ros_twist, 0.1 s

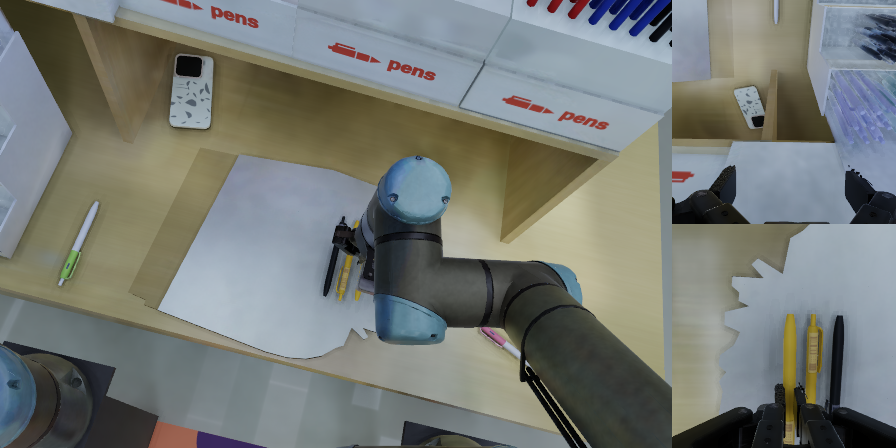R 313 -118 50, 10 0 -99, 5 100 0, 9. L 382 348 423, 48 -1 -88, 4 100 0, 87. Camera 0 0 866, 40 -7 -91, 17 -97 15

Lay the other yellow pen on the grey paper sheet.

right_twist: {linear: {x: 0.002, y: 0.001, z: -0.055}, angular: {x: 0.00, y: 0.00, z: 0.00}}
right_gripper: {position: 0.000}
left_twist: {linear: {x: 0.000, y: 0.000, z: 0.000}, angular: {x: 0.00, y: 0.00, z: 0.00}}
left_gripper: {position: 0.088}
